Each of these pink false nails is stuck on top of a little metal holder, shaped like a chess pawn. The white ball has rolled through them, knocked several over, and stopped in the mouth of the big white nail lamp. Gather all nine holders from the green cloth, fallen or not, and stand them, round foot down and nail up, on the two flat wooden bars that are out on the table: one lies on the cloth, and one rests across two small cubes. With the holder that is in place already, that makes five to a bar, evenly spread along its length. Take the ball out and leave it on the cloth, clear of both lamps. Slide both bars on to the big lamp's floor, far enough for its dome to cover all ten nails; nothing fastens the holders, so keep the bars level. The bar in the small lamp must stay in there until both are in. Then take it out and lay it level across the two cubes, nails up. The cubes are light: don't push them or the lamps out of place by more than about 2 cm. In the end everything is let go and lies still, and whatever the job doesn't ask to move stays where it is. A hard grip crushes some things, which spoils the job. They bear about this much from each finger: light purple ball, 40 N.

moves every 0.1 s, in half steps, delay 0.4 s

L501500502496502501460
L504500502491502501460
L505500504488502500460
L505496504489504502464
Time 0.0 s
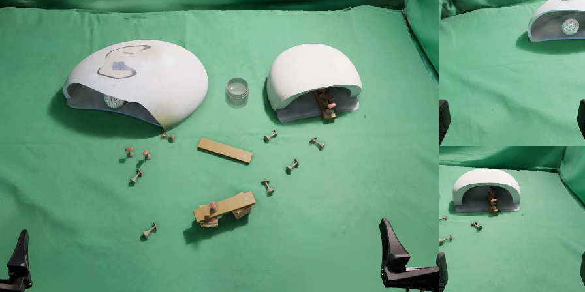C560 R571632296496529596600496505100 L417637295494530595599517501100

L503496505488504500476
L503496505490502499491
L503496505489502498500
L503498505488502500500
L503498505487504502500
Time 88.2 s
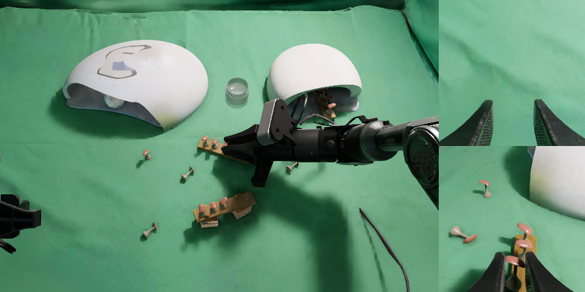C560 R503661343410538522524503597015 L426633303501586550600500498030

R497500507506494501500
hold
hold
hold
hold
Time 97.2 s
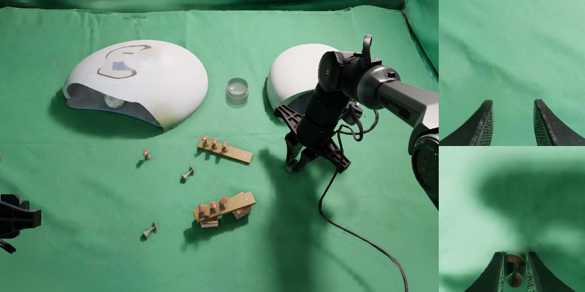C560 R537669337480597483562500422016 L426633303501586550600500498030

R502486499501500502507
R503472498
R496468493514500510500
R487466492525498517500
R481470489536496522500
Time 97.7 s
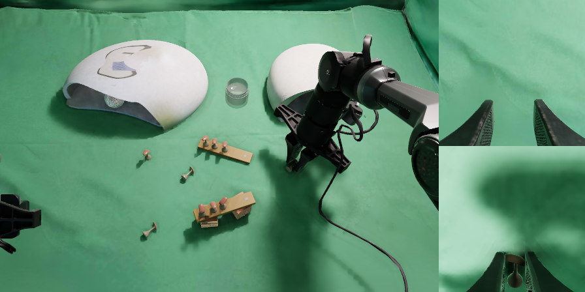C560 R537669337480597483562500422015 L426633303501586550600500498030

R478474493543496522500
R477476491548496519500
R476474492550496515500
R475474490553494511500
R472474490552492506500
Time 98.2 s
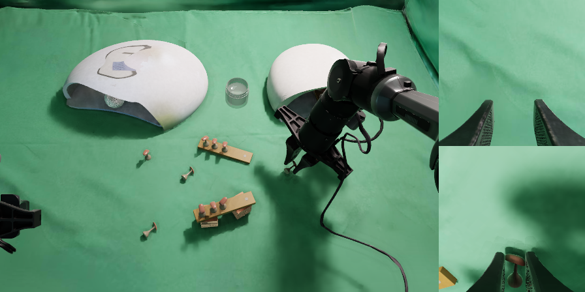C560 R535665334472596494563514424015 L426633303501586550600500498030

R472474490553490501500
R473472491553490496500
R475472490552488492500
R477472491550488489500
R477474491549488484500
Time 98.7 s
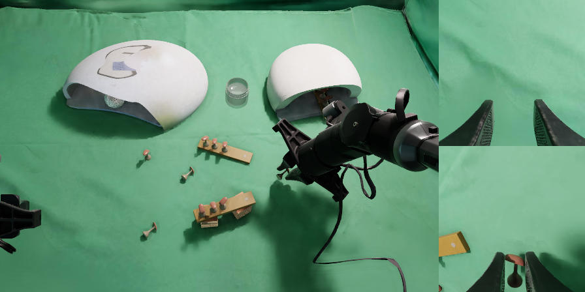C560 R530662330464590523564542436015 L426633303501586550600500498030

R479474490547488481500
R479474490546486479500
R482472490545486478500
R482474490543488474500
R482474490542488473500
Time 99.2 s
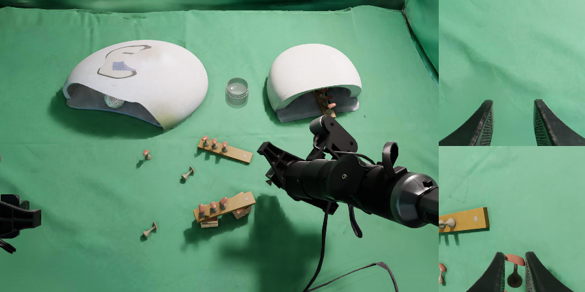C560 R525659327467581548573554459015 L426633303501586550600500498030

R482474490540488469500
R485478491539490468500
R486484490536490464500
R488488489534492464500
R487488487532494462500
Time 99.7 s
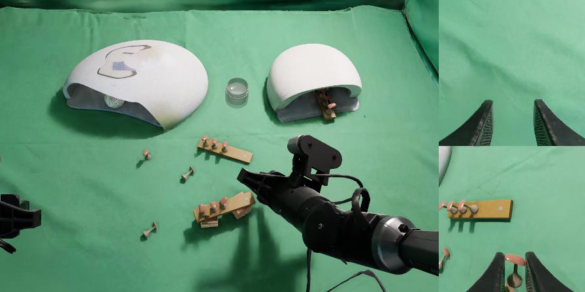C560 R520656323473570566585549483015 L426633303501586550600500498030

R487488487532496462500
R486486490534498461500
R483484492535498463500
R485492495526500471500
R489498498518500481500
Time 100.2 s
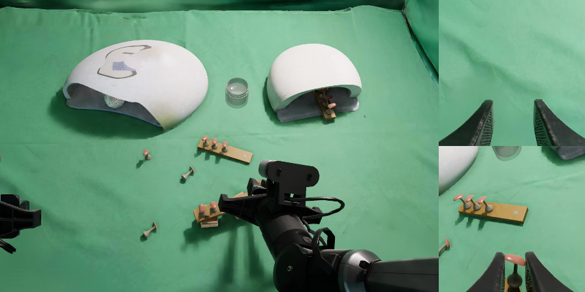C560 R516654320483558579596528500015 L426633303501586550600500498030

R492504498514500488500
R492506498511500491500
R490506499510500493500
R488504500510500493500
R490504499508500497500
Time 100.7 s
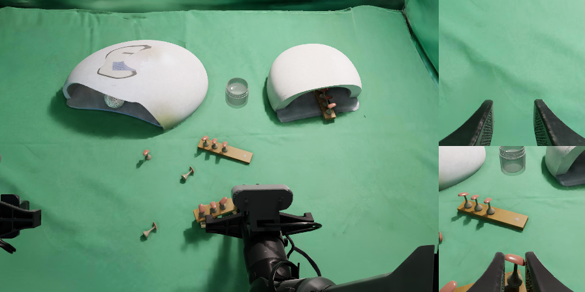C560 R514654318493547588600505505015 L426633303501586550600500498030

R492504498
R494504499
R494504499
R494502499
R494502499
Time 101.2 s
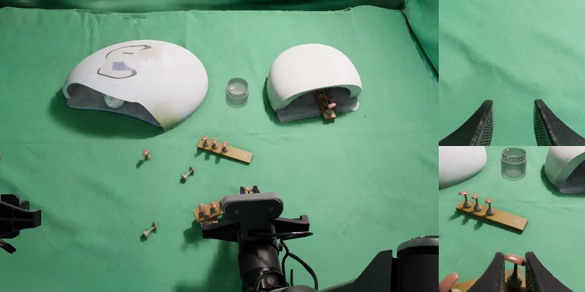C560 R513655318496541591600498505015 L426633303501586550600500498030

R496502498
R496502498
R497502499
R499502498
hold
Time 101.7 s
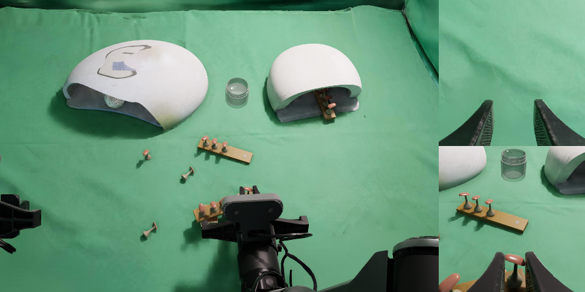C560 R512655318496540591600499505015 L426633303501586550600500498030

hold
R499502498497500499514
R499502498497500499508
hold
R502494503
R503492505
R502494503
R502494503
R502478503
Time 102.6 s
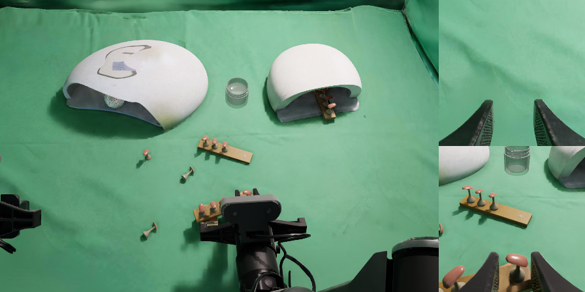C560 R512656317495543590600500506023 L426633303501586550600500498030

R502462503
R501454504502500506500
R501456504498500511500
R496470508489498524500
R492484510481498534500
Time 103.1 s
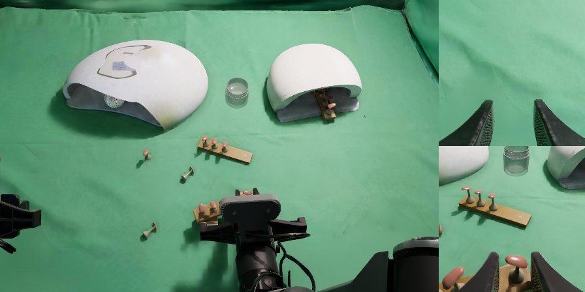C560 R512655317495542590600499506023 L426633303501586550600500498030

R488494510476496540500
R484498508475496543500
R486502507474496544500
R486502507473496542500
R486502507470498541500
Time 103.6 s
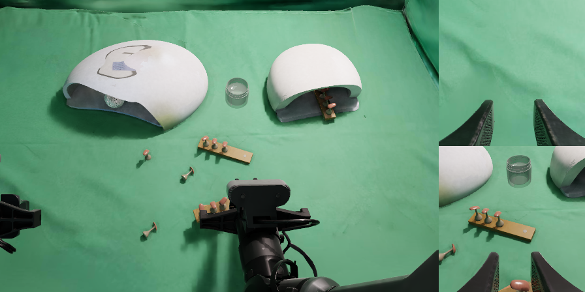C560 R511648319490546588599512505023 L426633303501586550600500498030

R484502508469498540500
R481500508469498540507
R478496510469498540507
R476494511468500538500
R476494511465500537500
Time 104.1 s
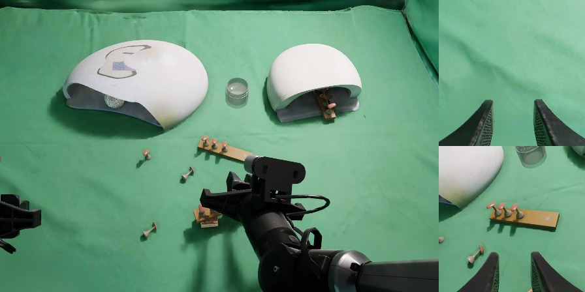C560 R508649321475556579591540500023 L426633303501586550600500498030

R476492511463500534500
R478492510460500531500
R478492510457500526500
R478496510455500522500
R478500510452500517500
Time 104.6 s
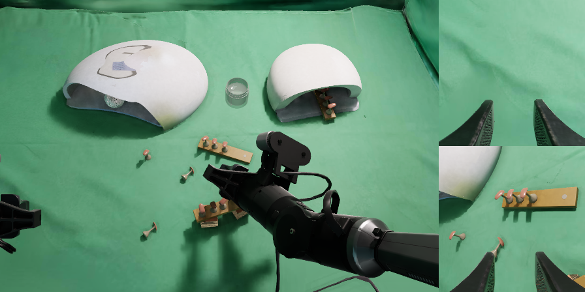C560 R505650324461565565578561486030 L426633303501586550600500498030

R479506509449500514500
R481508510448502505500
R482510509448502498500
R485514510448502491500
R487516509448502486500
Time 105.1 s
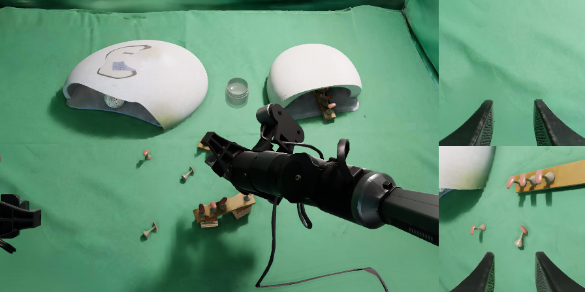C560 R499648327449573546566567466030 L426633303501586550600500498030

R488522510450504478500
R489526509454506473500
R493534507459508467500
R495536503466508467500
R497534499473508470500
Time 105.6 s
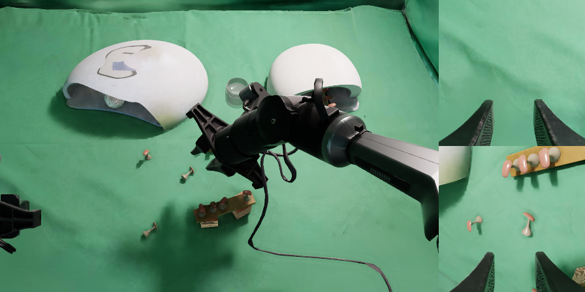C560 R493649331450584520566552445030 L426633303501586550600500498030

R499528496481506474500
R502524496486506478500
R503520498490506481500
R503518498490506481500
R502518496490506481500
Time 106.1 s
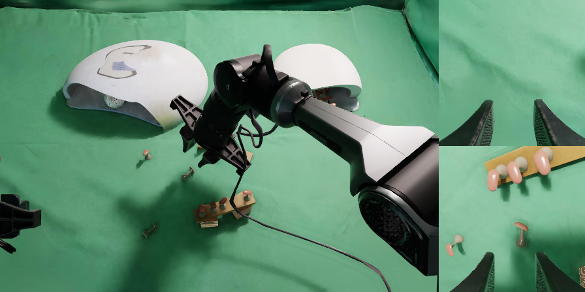C560 R490655335467594502569526433030 L426633303501586550600500498030

R502518496491506482500
R504514495493504486500
R508508495493502490500
R508502495496502493500
R508500495497502495500
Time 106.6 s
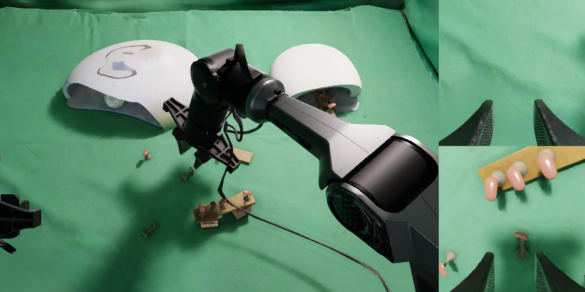C560 R488658336477597497569515429030 L426633303501586550600500498030

R508502495
R508502495
R508502495
R505500497
hold
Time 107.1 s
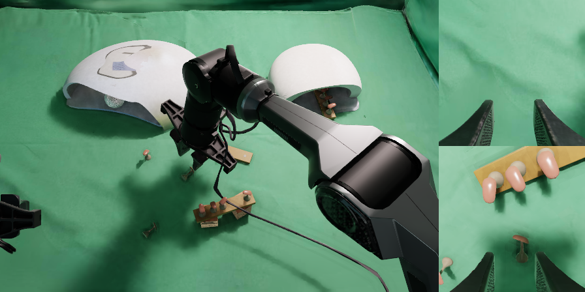C560 R488660336480598496569511428030 L426633303501586550600500498030

hold
hold
hold
R493522497499494498495
R488544493496488498495
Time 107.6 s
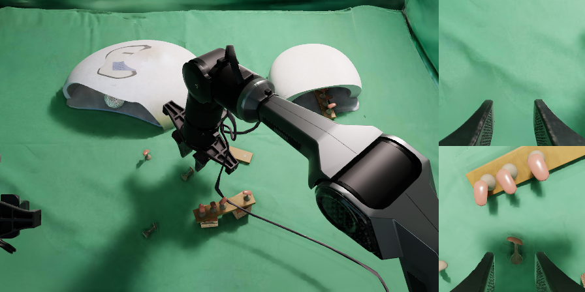C560 R489660335482598495569509428030 L426633303501586550600500498030

R487554494495488496494
R486552497496490498500
R488530500
R492512503
R493502504
R493502504
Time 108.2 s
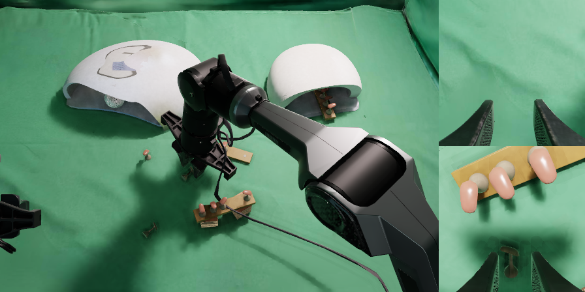C560 R488666334485598491572504430023 L426633303501586550600500498030

R493502504502500503495
R493502504502500503495
R493502504502500503494
R497500502501500502494
R498502501500500500494
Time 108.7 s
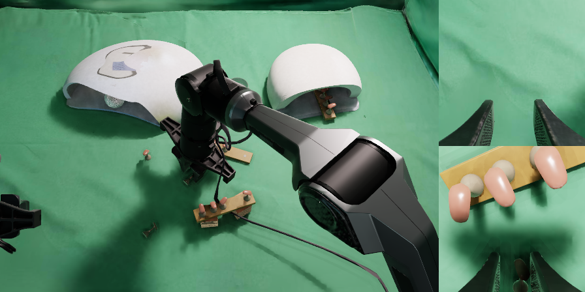C560 R488669333486598490573503431021 L426633303501586550600500498030

R499502498498500501495
R499500498498500501495
R500500500498500501495
R500500500500500500495
R502500499500500500495
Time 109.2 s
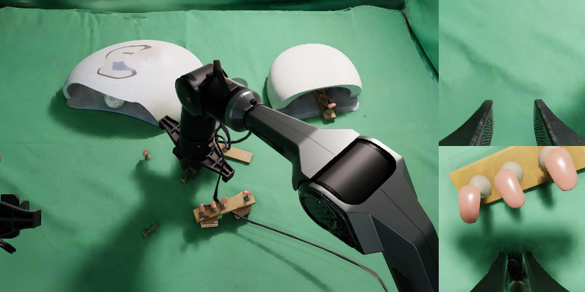C560 R487669334485598491573505432011 L426633303501586550600500498030

R505484497502500499507
R509468496
R528444474506496498500
R545424456511494498500
R550426455522484497500
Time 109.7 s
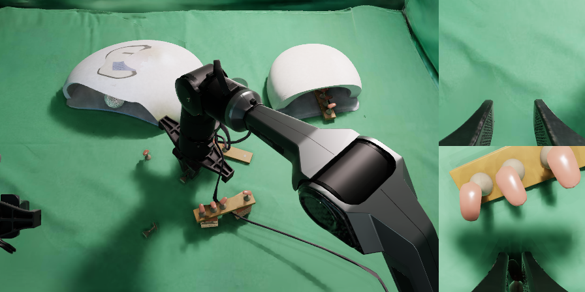C560 R487669334485598491573505432010 L426633303501586550600500498030

R545440466533474500500
R536458481540468500500
R529470493542466499500
R524478501542464499500
R522480505541462497500
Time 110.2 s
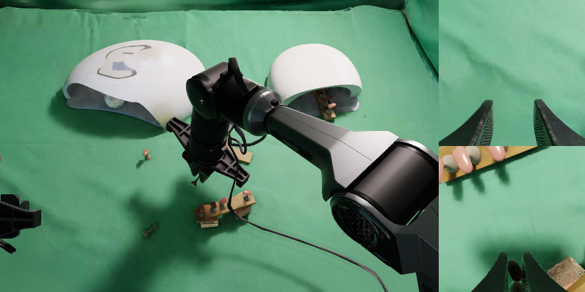C560 R493659327486599495576508435010 L426633303501586550600500498030

R520482506539462498500
R516482506539462498500
R514484507540460500500
R514484507540460500500
R515484509538458499500
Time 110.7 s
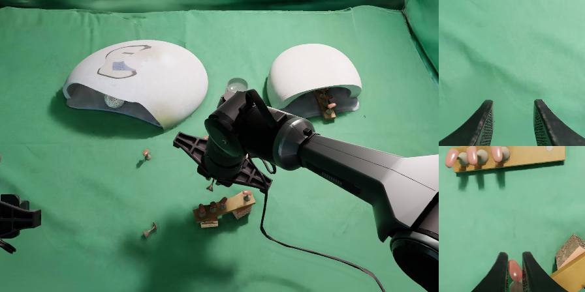C560 R499655325485597517589521459010 L426633303501586550600500498030

R513482508538458499500
R511482510538458499500
R511484510538458499500
R512484511538458499500
R513484513536458500500
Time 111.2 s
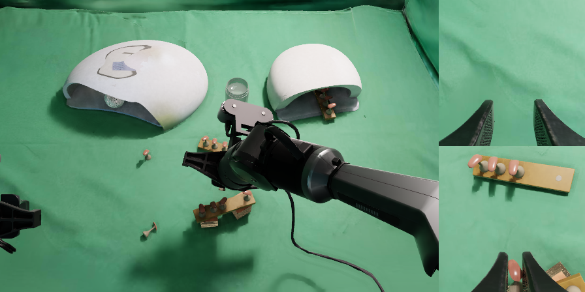C560 R503655325479592534596526489010 L426633303501586550600500498030

R516484513537458502500
R516484513537456502500
R515484512535456503500
R513486513535456503500
R513486513537458505500
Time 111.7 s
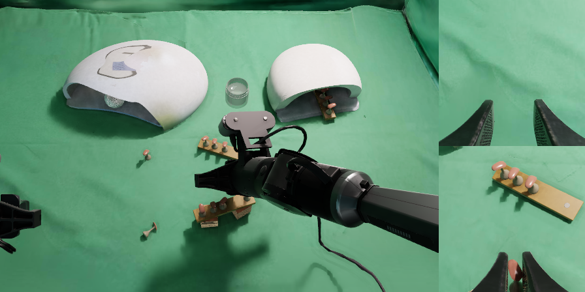C560 R505654326468583546594524522010 L426633303501586550600500498030

R513486513537456505500
R513484513536458507500
R513486513533456510500
R512492514531456511500
R510498512530456514500
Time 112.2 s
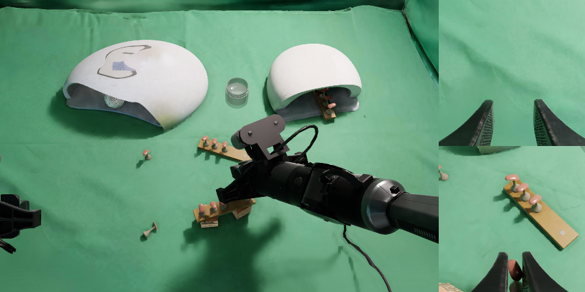C560 R509654328452571551583518553010 L426633303501586550600500498030

R509500513530456516500
R507500514528458520500
R495502525527458523500
R483500540528458525500
R478508539524468518500
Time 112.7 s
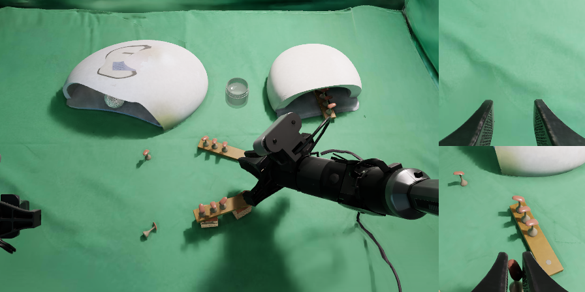C560 R512653332433556549564510577010 L426633303501586550600500498030

R478514529517480511500
R482516519512488507500
R487514516508492504500
R487510513508492504500
R489506512508494504500
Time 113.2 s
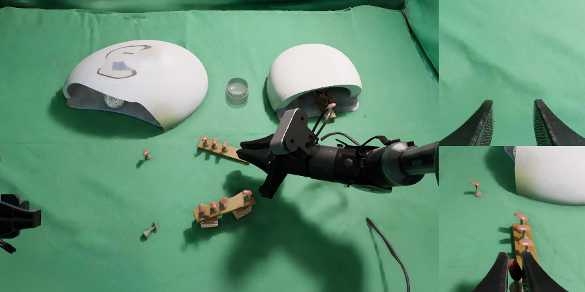C560 R510657339416539537542504591010 L426633303501586550600500498030

R489504509508494504500
R489504509505494504500
R492506510504496502500
R493508507
R497508502
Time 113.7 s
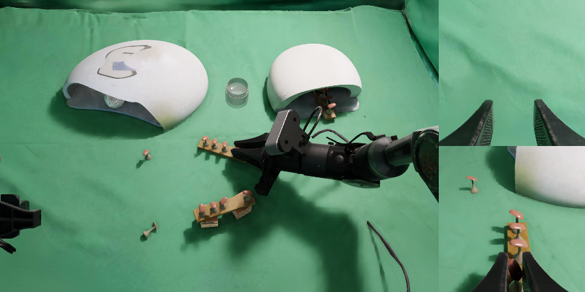C560 R508661342413536535537501593010 L426633303501586550600500498030

R499508498
R499508498
R499506498
R501506497
R501506497
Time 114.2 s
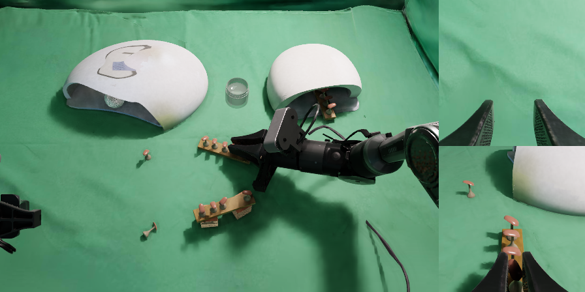C560 R506661344412533534536499593010 L426633303501586550600500498030

R501506497
R501506497
R501506497
R501506497
R501506497
R501506497
R501504497
R501504497
R500504500
R499504498
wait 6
R501504497
R501506494
R501506494
R501506494
R502506496
R502506496
R501506494
R502506496
R502506496
R501506494
R502506496498500501514
R502506496497500499512
R502500496500500500507
R498478504506500506500
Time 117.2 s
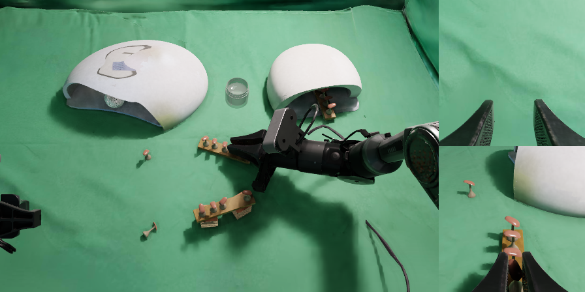C560 R506661344412533534535498593010 L426633303501586550600500498030

R497472507507500507500
R497474507506500506500
R499462506504500507500
R499452506
R501448497498504501500
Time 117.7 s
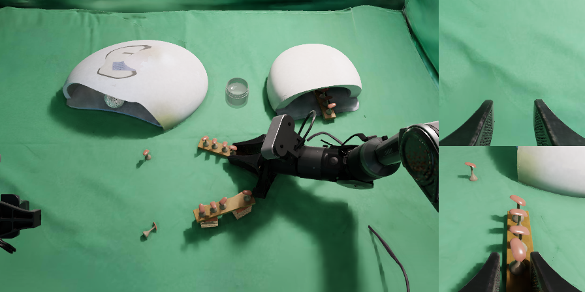C560 R507666342413537533536501593022 L426633303501586550600500498030

R501450487493506497500
R505456471485518491508
R505460456478528485508
R504466447473536484500
R504468447471540485500
